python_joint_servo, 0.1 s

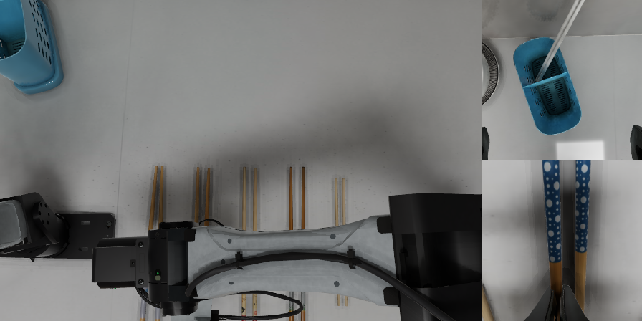R joints 94 118 86 -59 0 -86, -24 66 26, 0 -2 -100, 1 100 -2, 6. L joints 12 78 98 -84 6 12, 278 352 294, 45 -2 -89, -2 -100 1, 98. Camera -2 6 712, 18 1 -98, 2 -100 -1
right.servo_j([1.635, 2.054, 1.492, -1.031, -0.003, -1.496])
right.gripper.move(0.006)
left.servo_j([0.215, 1.360, 1.708, -1.467, 0.112, 0.209])
left.gripper.move(0.098)

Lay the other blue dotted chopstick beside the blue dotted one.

right.servo_j([1.643, 2.051, 1.461, -0.986, -0.002, -1.507])
right.gripper.move(0.003)
